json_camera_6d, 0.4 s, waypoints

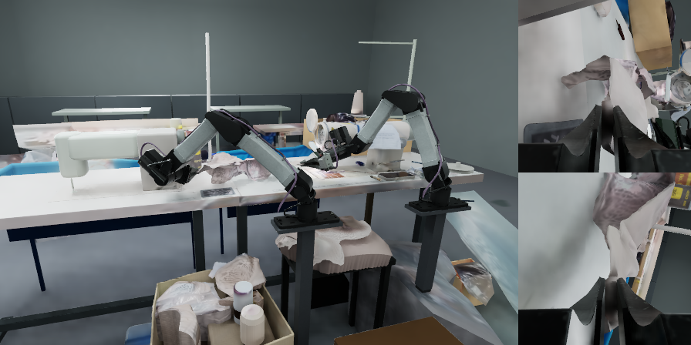R 190 -36 1352, -94 34 8, -35 -91 -24, 9. L -257 -8 1247, 23 -21 95, 33 -90 -28, 9. Camera 438, 0 -96 -29
{"right": {"position": [0.190, -0.036, 1.352], "rotation": [0.005, 0.251, -0.968, -0.353, -0.905, -0.237], "gripper": 0.009}, "left": {"position": [-0.257, -0.008, 1.247], "rotation": [-0.914, -0.383, 0.136, 0.335, -0.900, -0.281], "gripper": 0.009}}

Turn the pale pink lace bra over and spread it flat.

{"right": {"position": [0.208, -0.020, 1.334], "rotation": [0.014, 0.243, -0.970, -0.378, -0.897, -0.231], "gripper": 0.000}, "left": {"position": [-0.244, 0.009, 1.214], "rotation": [-0.932, -0.356, 0.073, 0.333, -0.917, -0.222], "gripper": 0.000}}
